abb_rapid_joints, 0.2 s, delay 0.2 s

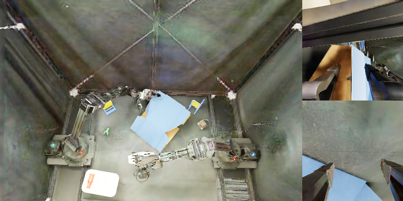R joints 10 41 -26 -21 75 -81, -22 69 56, 34 5 -94, -13 99 1, 52. L joints 52 40 -1 81 -54 49, 358 -33 101, -7 -95 -29, -21 -27 94, 46. Camera -234 23 1239, 44 -1 -90, 2 -100 1
T_ROB_R: MoveAbsJ [10.3,41.4,-25.8,-21.1,74.7,-81.0], vmax, fine, tool0;
T_ROB_R: g_MoveTo 52.2;
T_ROB_L: MoveAbsJ [51.5,40.5,-0.5,81.3,-54.2,48.5], vmax, fine, tool0;
T_ROB_L: g_MoveTo 45.7;

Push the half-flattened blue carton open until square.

T_ROB_L: MoveAbsJ [51.4,40.7,-0.7,81.3,-54.2,48.5], vmax, fine, tool0;
T_ROB_L: g_MoveTo 1.9;
